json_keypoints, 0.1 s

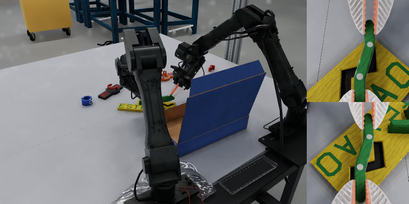R 400 -52 56, -4 74 -67, 100 3 -2, 9. L 407 27 54, 1 -74 -68, -100 -4 2, 9. Camera -404 589 625, 71 -48 -51, -56 -83 0
{"right": {"points": [403.8, -140.7, 137.0, 384.9, -52.4, 56.6, 414.2, -51.6, 55.9]}, "left": {"points": [404.9, 115.7, 135.1, 391.8, 26.7, 54.3, 421.2, 27.8, 53.7]}}

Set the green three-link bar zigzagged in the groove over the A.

{"right": {"points": [398.2, -135.3, 139.5, 384.5, -46.6, 59.0, 407.3, -45.8, 59.2]}, "left": {"points": [414.9, 108.6, 138.0, 407.7, 19.0, 57.7, 430.9, 20.0, 57.8]}}
